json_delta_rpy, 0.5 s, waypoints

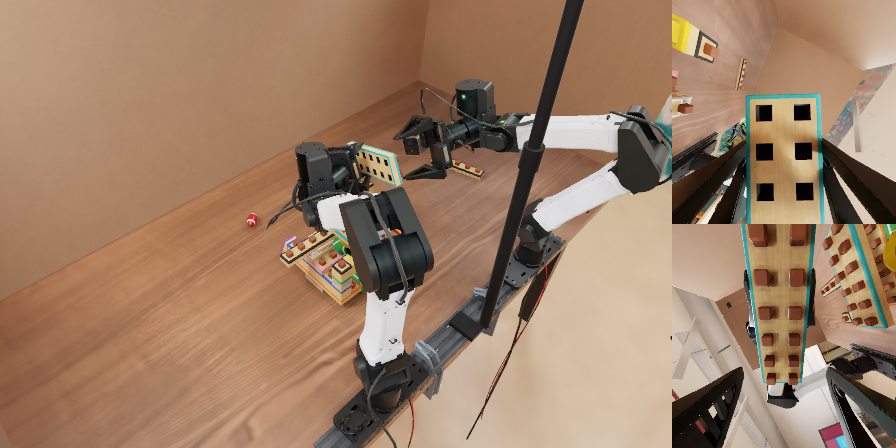R 245 -50 307, 27 96 -11, -44 2 -90, 85. L 333 -19 270, 21 -97 -11, 43 -1 90, 63. Camera -251 601 912, 52 -48 -70, -68 -73 0

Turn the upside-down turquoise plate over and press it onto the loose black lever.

{"right": {"position": {"x": -0.1, "y": 1.1, "z": 0.1}, "rotation": {"roll": 0.0, "pitch": 0.0, "yaw": 0.1}, "grip": 0.90}, "left": {"position": {"x": -3.6, "y": 0.1, "z": -4.8}, "rotation": {"roll": 0.0, "pitch": 0.7, "yaw": -0.7}, "grip": 0.54}}
